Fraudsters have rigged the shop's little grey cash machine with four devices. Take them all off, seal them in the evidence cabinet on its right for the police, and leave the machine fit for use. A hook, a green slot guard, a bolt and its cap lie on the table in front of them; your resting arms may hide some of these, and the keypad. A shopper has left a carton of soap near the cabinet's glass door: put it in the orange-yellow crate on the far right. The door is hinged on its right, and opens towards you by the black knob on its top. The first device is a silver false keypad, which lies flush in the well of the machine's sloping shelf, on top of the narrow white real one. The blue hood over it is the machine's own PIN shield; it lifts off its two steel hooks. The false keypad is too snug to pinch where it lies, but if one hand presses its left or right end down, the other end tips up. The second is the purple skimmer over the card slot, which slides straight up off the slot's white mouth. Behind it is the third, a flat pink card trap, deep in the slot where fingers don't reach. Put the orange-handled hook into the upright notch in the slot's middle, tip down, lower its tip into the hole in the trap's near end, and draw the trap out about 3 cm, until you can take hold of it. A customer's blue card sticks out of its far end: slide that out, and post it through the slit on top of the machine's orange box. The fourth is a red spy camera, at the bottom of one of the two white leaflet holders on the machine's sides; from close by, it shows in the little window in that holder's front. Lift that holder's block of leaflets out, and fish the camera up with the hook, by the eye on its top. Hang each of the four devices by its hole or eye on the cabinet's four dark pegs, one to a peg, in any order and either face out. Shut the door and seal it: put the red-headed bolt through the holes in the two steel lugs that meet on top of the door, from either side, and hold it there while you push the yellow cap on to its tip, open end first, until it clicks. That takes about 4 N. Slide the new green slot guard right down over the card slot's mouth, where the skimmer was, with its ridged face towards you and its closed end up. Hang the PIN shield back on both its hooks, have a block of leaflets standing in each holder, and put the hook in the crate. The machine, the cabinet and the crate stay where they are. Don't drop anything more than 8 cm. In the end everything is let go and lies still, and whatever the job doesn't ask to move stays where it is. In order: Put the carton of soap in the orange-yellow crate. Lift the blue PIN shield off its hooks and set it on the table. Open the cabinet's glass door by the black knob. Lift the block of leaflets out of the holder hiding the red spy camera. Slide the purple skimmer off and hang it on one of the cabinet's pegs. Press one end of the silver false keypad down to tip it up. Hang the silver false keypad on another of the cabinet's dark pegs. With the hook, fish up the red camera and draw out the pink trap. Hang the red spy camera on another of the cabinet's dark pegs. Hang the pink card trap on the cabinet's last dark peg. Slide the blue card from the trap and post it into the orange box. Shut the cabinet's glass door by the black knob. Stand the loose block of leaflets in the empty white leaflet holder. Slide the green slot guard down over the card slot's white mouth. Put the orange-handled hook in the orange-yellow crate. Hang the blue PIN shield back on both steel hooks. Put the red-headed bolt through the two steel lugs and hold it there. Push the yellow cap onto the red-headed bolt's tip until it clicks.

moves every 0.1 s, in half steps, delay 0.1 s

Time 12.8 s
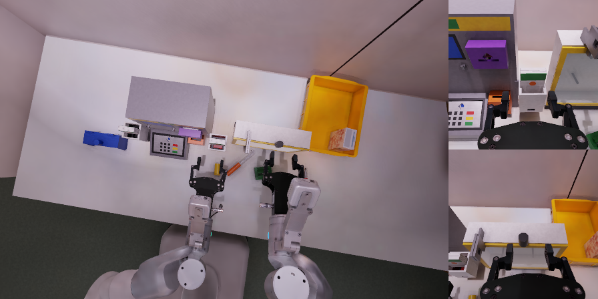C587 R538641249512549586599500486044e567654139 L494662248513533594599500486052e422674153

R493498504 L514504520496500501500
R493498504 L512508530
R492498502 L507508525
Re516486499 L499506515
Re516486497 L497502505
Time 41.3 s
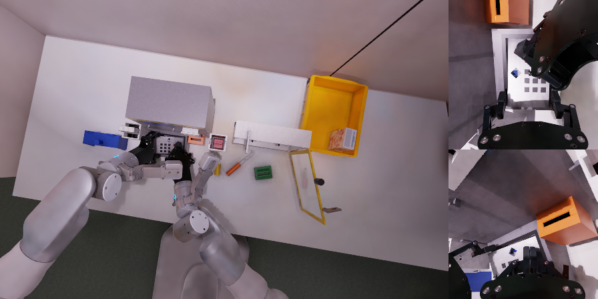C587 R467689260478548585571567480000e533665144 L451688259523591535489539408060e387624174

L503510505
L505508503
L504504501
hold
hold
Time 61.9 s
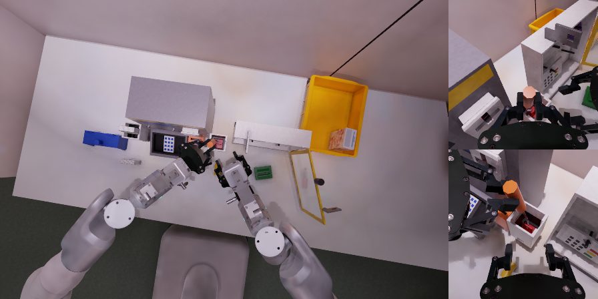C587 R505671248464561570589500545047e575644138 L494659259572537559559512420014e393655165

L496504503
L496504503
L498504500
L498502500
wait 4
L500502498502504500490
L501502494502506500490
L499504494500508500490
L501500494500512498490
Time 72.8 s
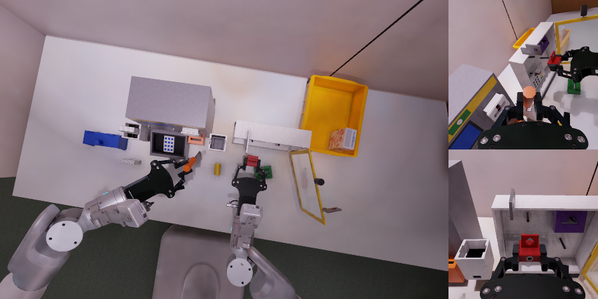C587 R522661246515519597599499485027e568664127 L482642244584526547538534414014e375649158

L490536469566514521490
L490536469564512521490
L488534472564512521490
L490534469564512521490
L488534472566512521490
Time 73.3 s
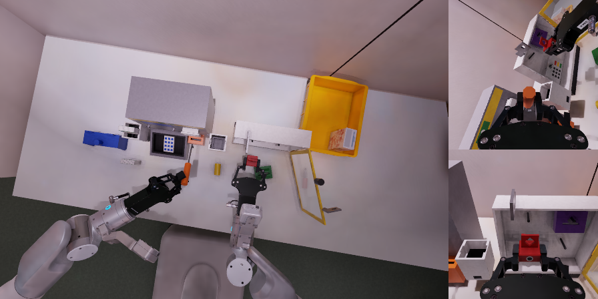C587 R522661247515519597599499485027e568664128 L480647238586512550520581446014e366649150

L490532471561512520490
L487534476555510517490
L495526503537506513490
L498522529522504510490
L505506532513502503490
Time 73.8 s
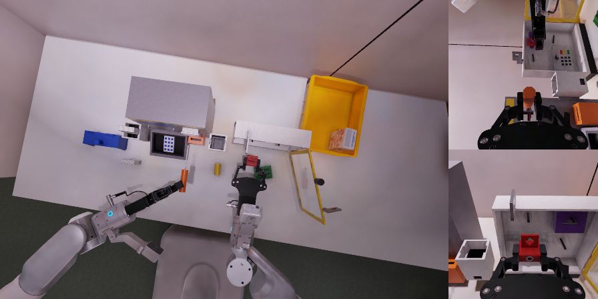C587 R522661247515519597599499485027e568664128 L477653234589500545501600497014e363649146

L504502530
L505502513
L501502506
L502504500
L502504500
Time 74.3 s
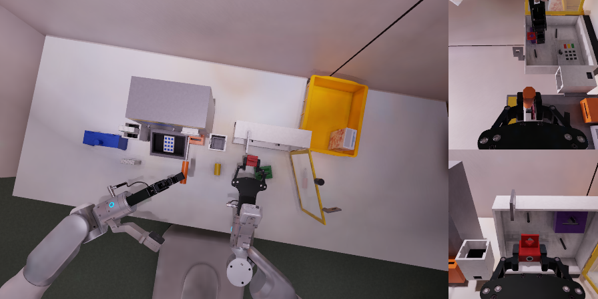C587 R522661247515519597599499485027e568664128 L478653238590499544501600500014e366650149

L502504500
L502504500
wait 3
R503504514
R505506525
R508506537498500500490
R507508545
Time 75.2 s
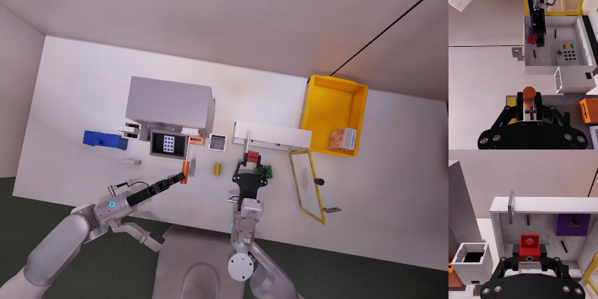C587 R523662250515520597599499485027e567663129 L478653238590499544501600500014e366650149

R506506540
R504504530498500498490
R502504520
R501504516
R501506516
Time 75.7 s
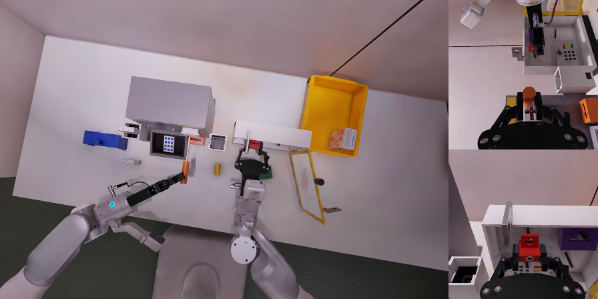C587 R524663258515521597599499485027e565662133 L478653238590499544501600500014e366650149

R499506516
R502506518
R501508522
R502508518
R500510510
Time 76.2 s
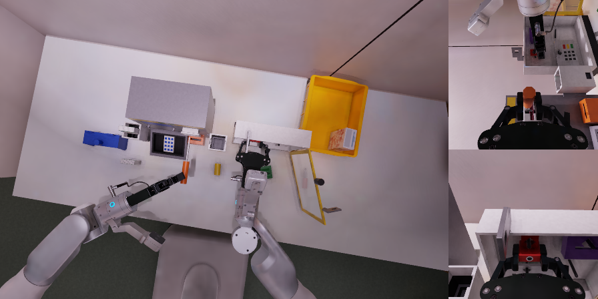C587 R525664263515521597599499485027e563661136 L478653238590499544501600500014e366650149

R499508504
R498504500
hold
hold
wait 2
R498502498500500500514
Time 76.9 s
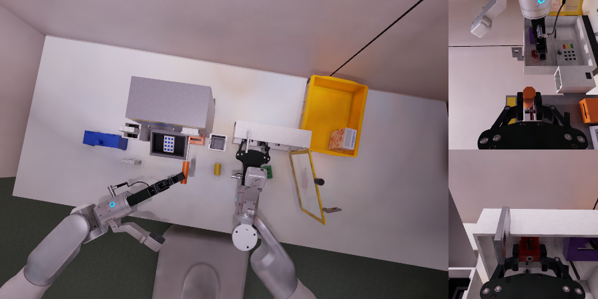C587 R525665264515521597599499485027e562661136 L478653238590499544501600500014e366650149

R498500500500500500511
R500500500500500500508
hold
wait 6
R497498486 L501500504
R497496474 L502502510498502498490
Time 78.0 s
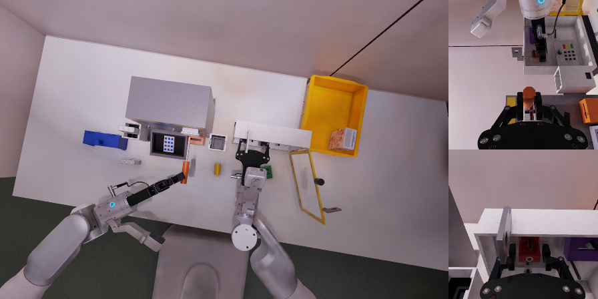C587 R525665264515521597599499485037e562661136 L478653238590499544501600500014e366650149

R494492450 L502502512
R492488430 L503500514
R484484415500496502500 L503498514
R481484408500494502500 L503498514
R465490432502476502500 L503500514
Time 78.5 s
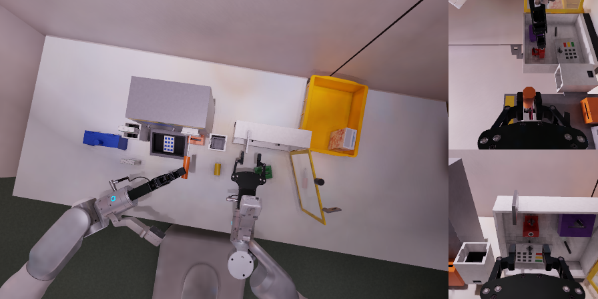C587 R521662248513521597599499487037e568663128 L478654242590499544501600499014e368651152

R448500456504456501500 L502500512
R458506474504458499500 L502500508
R464508485502464500500e531486471
R476504493502474502500e517494482 L500506500
R491502498500486502500 L500512498
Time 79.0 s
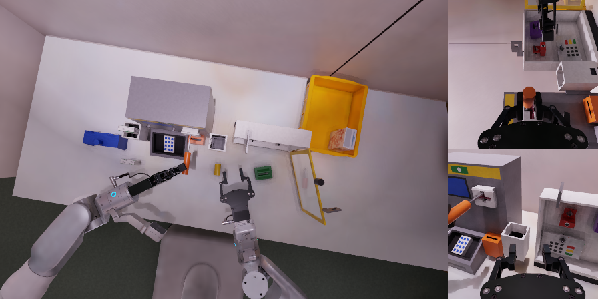C587 R508662239480518596598501521037e578660119 L479654244590499544501600499014e370651153

L502510498
R504498501 L502506498
R504498501 L500500490
R502498502 L498500482
L497500474
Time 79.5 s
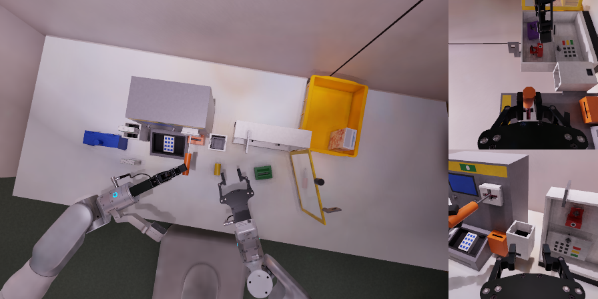C587 R508662238476518595597501525037e579660118 L479655243590500544501600499014e370651152

L494500473
L494500471
L496498472
L497496478
L497496486
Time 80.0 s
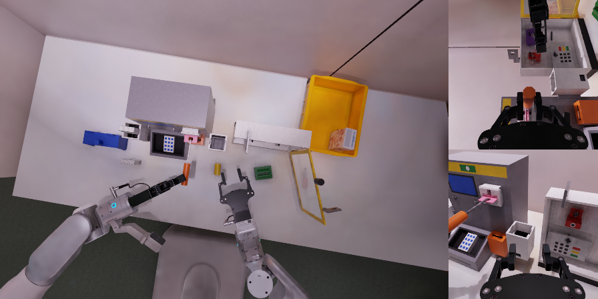C587 R508662238476518595597501525037e579660118 L478656237590500544501600499014e366650149

L497494496
L498492502
L498482502
L498474502
L496470482
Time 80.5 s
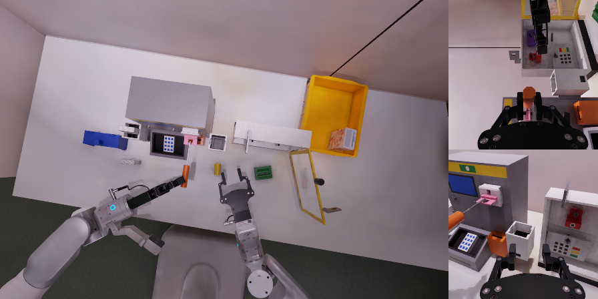C587 R508662238476518595597501525037e579660118 L478654236590500544501600499014e365650148

L495472464
L495484466
L495492477
L498496488
L499496496
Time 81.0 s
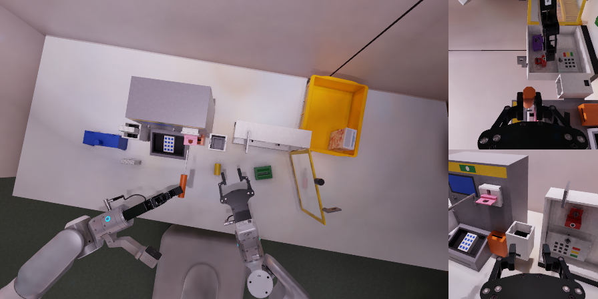C587 R508662238476518595597501525037e579660118 L477650230590500543501600499014e361648145

hold
hold
hold
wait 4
L498508498502498508490
L497514496502496518490
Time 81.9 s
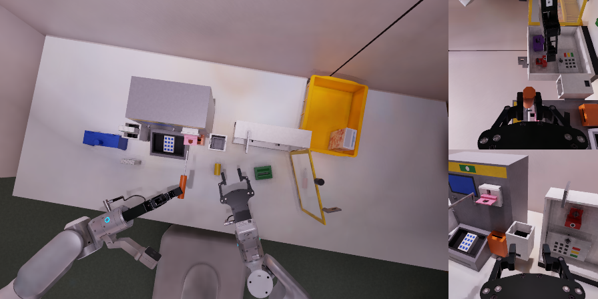C587 R508662238476518595597501525037e579660118 L477650230590500544500600499014e361647145

L496528491499496537490
L493540485498494551490
L490542484502492559490
L492546481501492565490
L494544481502492567490
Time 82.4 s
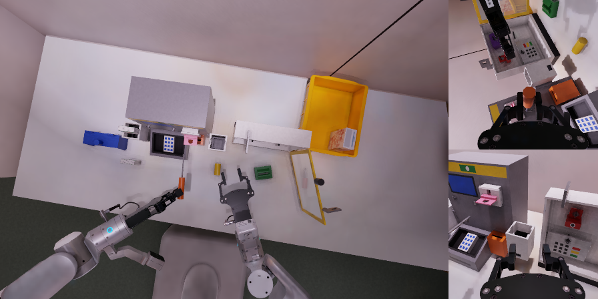C587 R508662238476518595597501525037e579660118 L474662227578538550458591496014e360642147

L498540480501494565490
L500542480501494565490
L500542480501494565490
L502542479501494565490
L500544482501494565490
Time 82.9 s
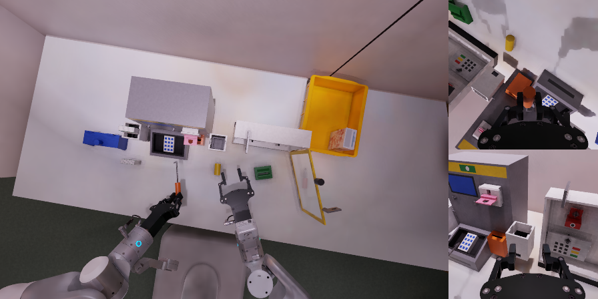C587 R508662238476518595597501525037e579660118 L469676222535576554413548489014e372636161

L501556484499494564490
L492560491501494565490e631318571
L487562507508496547490e609386543
L493560516511500524490
L496566503502500508490
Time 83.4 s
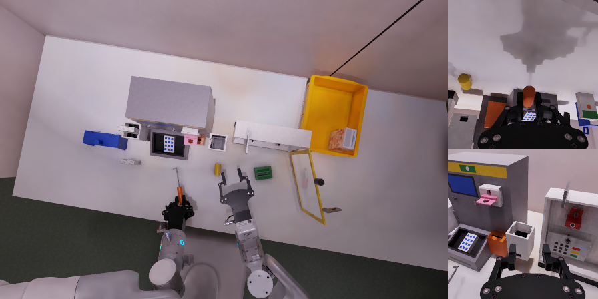C587 R508662238476518595597501525037e579660118 L469691218495584554401505483014e396612177

L498558498e526498505
L496538501e523480503
L495518505
L499506504
L498504502e508492500
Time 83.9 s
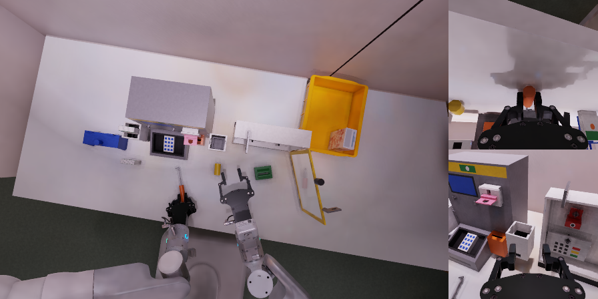C587 R508662238476518595597501525037e579660118 L468703218492584554401502483014e402613178

Le506492501
hold
hold
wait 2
L498502502500500502514
L498502500500500502513
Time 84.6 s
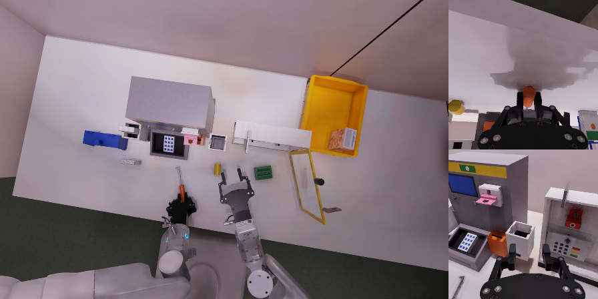C587 R508662238476518595597501525037e579660118 L468703219492583555401502483015e403612178

L500502498500500500510
L502498500
hold
hold
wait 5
R500500500500500500510 L501484496500500500516
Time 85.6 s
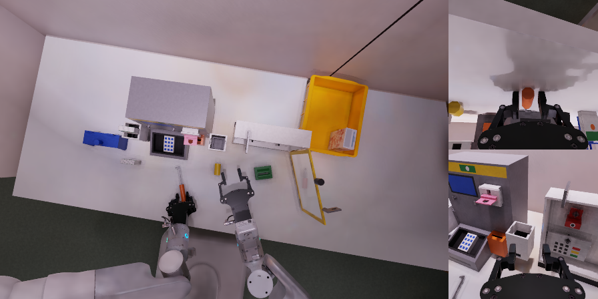C587 R508662238476518595597501525037e579660118 L468704219492583555401501483026e403611178

R500500500500500500510 L502470489500500500516
R500500500500500500507 L501444485500494492511e492446491
L498426482503486483500e481432486
L489438504508472468500
L484466513508460451500
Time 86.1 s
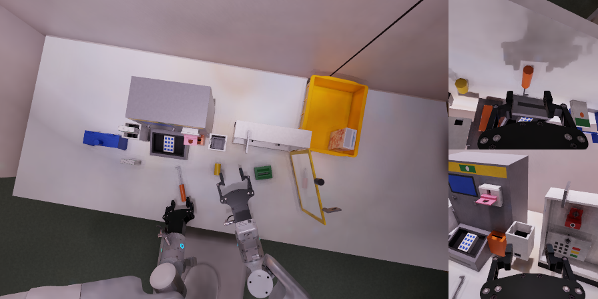C587 R508662238476518595597501525046e579660118 L468694215494584554403508478041e401603177

L476482513505454446500
L477486509505454446500e428538478
R493496504498502498500 L478486511505452446500e434550477
R485494507493504497500 L480486510505454446500
R455480522481508498500 L479490508503454444500
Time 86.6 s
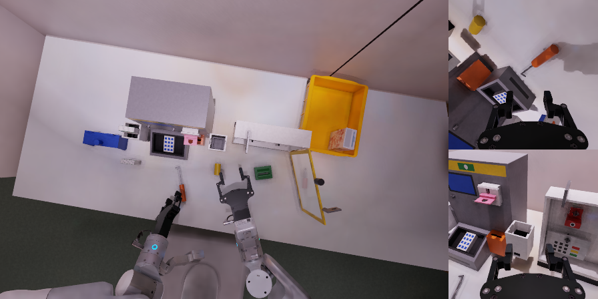C587 R507662239477520595597500524046e576660121 L464685220512576564439556444041e382613170

R434468534469514498500 L479494506501456445500
R411446543467516499500 L479494508496458444500
R405446546465516497500 L479496506492458442500
R412450539471512496500 L477494509489460439500
R427456532477510497500 L477498505487462439500
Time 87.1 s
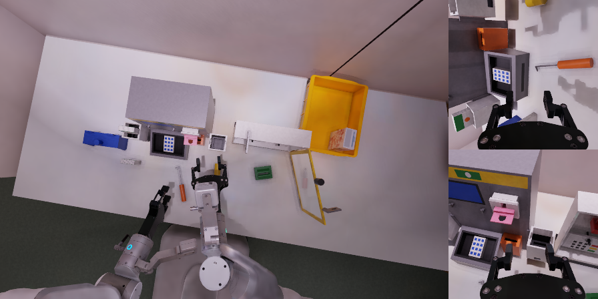C587 R491657247492549587600501509046e553658143 L460679225525566571500574432041e369638158

R453472522484508499500 L478498504485464438500
R468480515490506500500 L481498506483468436500
R489492506e502466518 L481498508483470436500
R494496501e523470512 L481496508485470436500
R511496504 L481494508482470434500
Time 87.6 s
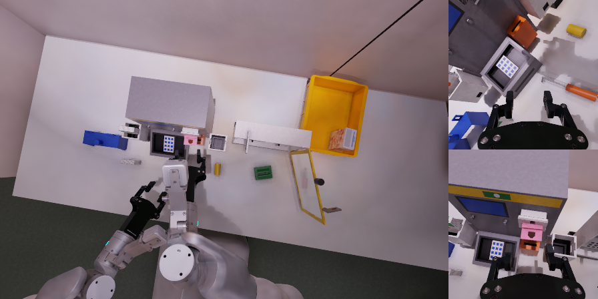C587 R481652251496559580600502504046e538650154 L455674228538555574558548434041e368662139

L483494508480470435500
L482492512478472435500
Re522480506 L484492513476474433500e556554447
Re526474507 L481488516474478434500e555542462
R507496503 L480486514472482434500
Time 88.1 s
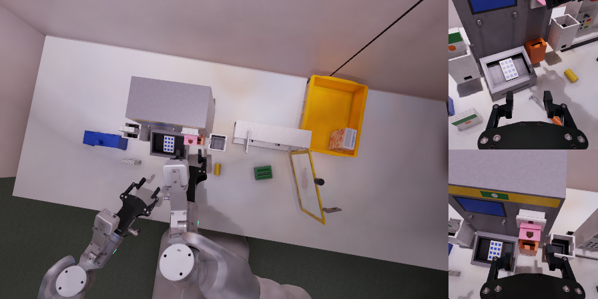C587 R482652251497559580600501503046e541646155 L452669231549542576586492449041e382679124

L479484517470484435500
R496502499 L481484516470486433500e566526492
Re522474506 L481480518470486433500e559518498
Re524470507 L479484519469488437500
R509496502e517484503 L490490512484494462500e533506503
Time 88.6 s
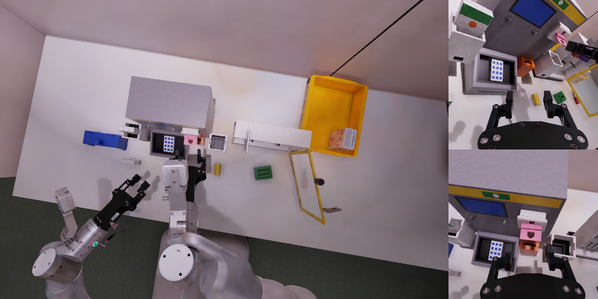C587 R481652251496559580600502504046e543644155 L447665234561531573571437468041e397687121

L490486512484492462500e514502499
Re511490502 L495496505486496474500e495500497
L488494511485494466500
L491490508481494457500
L488490513479492459500e499500496
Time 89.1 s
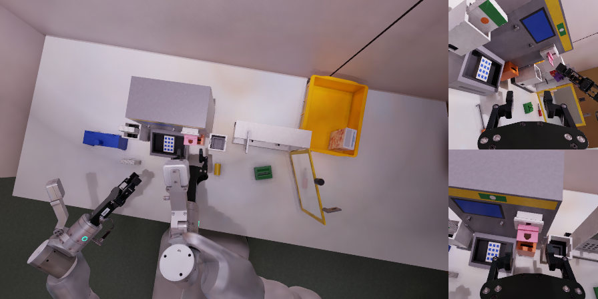C587 R482651252497559581600500503046e545641156 L445661237566519573542410485041e403688121

Re517478503 L494492509486494474500e476498495
Re519472504 L495506503491498488500
R505496503 L502506500496500493500
L500504502
hold
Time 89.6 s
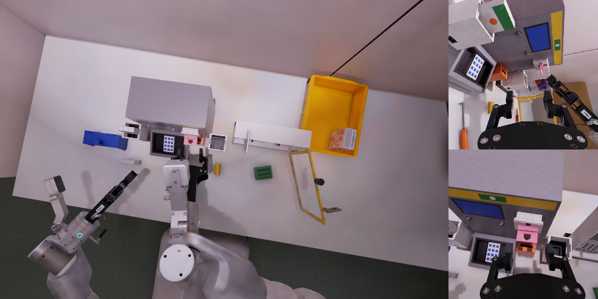C587 R482651252497559581600500503046e547638156 L443659238566513574526404494041e403688120

hold
hold
hold
hold
hold
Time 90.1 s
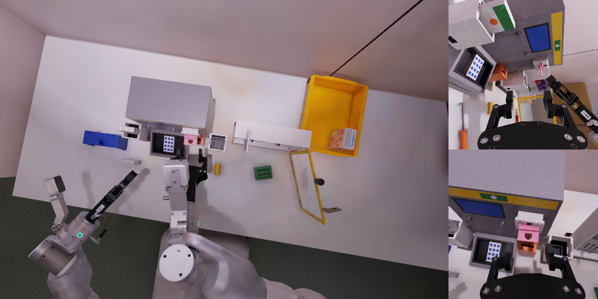C587 R482652251497559581600501503046e547638157 L443659239566513574526404494041e403688120

hold
R500510512500506500500
R499518523500512500500
R491514514500508500500
R492510512500506500500e489480508
R499510515e494476509
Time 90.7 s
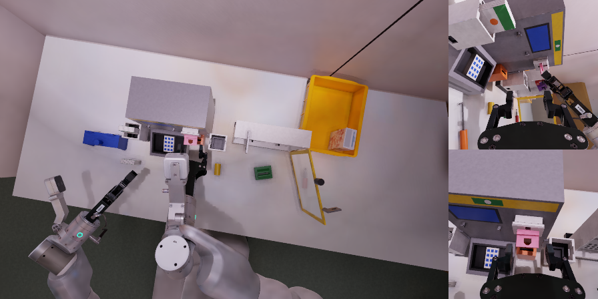C587 R482655255502559581600501497046e543637157 L443659239566513574525403494041e403688120

R499506516502504498500
R497508513
R493506508500502500500
R495506507e495480505
R496506509500502500500e495476507
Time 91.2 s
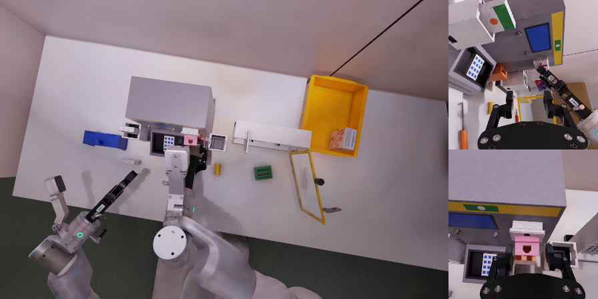C587 R482657258505559581600501494046e542635159 L443660239566513574525403494041e403688120

R503502514
R500502508500502500500
R494502501
R496500499
hold
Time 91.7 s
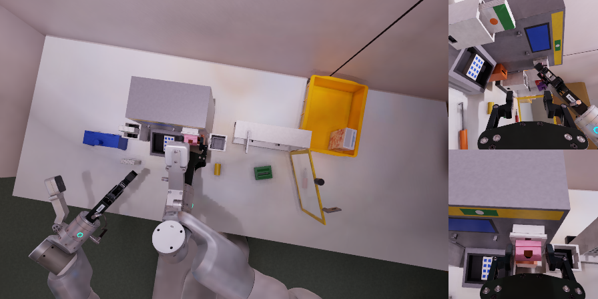C587 R482658260506559580600501492046e541632159 L443659239566513574525403494041e403688120

hold
R498500498500500500477
R498500498500500500477
R498500500500500500484
R500500500500500500491
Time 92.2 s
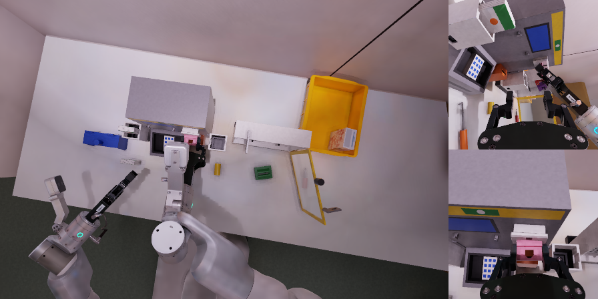C587 R482658260506559581600501492033e541632159 L443660239566513574525403494041e403688120

R500500500500500500491
R500500500500500500491
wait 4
R500500488
R497500476
R497502468
R497500464500496500490 Le485498497
R500500459500492500490e540488494 Le483498497
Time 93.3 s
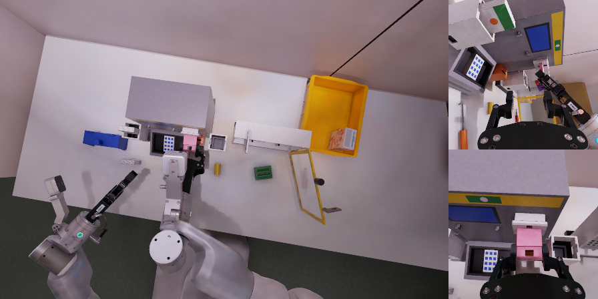C587 R481658256506559581600501492033e542633159 L443659239566513574525403494041e403688120

R502500459500488500490e549482492 L498504498
R515496464502480498490
R519498463502472500490
R525504474516470487490
R523508485531470471490
